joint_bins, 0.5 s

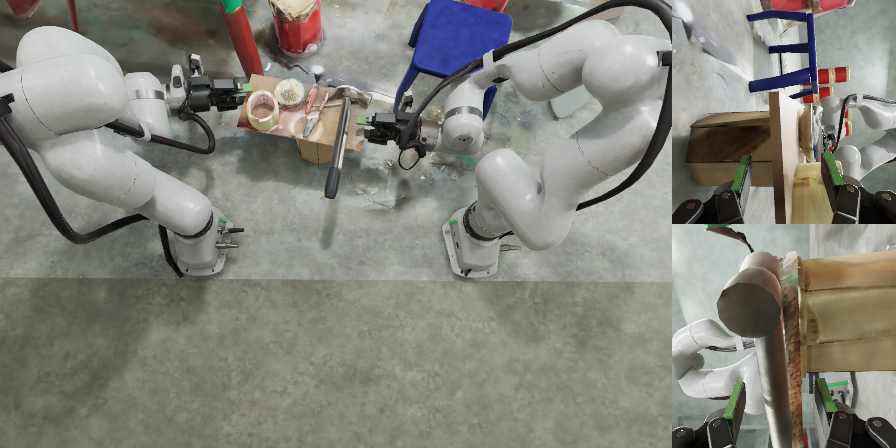R joints 122 -27 -104 -167 112 113 -91, 248 -51 219, 11 99 7, -2 7 -100, 64. L joints -27 -5 42 -163 -83 102 76, 350 258 211, 22 -96 -18, -5 -19 98, 64. Camera -261 11 1231, 22 0 -98, 1 -100 1

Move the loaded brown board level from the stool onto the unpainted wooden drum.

51 134 180 123 100 128 155 179 140 124 137 135 149 120 118 179
